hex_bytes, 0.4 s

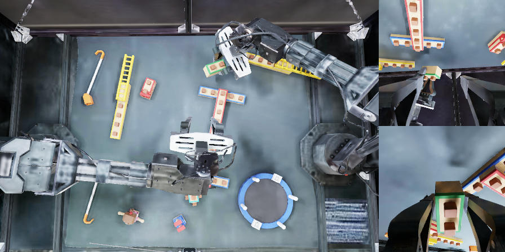R 89 771 277, -26 96 -6, 40 5 -92, 30. L 26 670 90, 3 79 61, -100 -2 7, 49. Camera 853, -1 99 11, 100 1 0

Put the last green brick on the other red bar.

87C84D7CD7BB8C9503FFF800800800800800800313
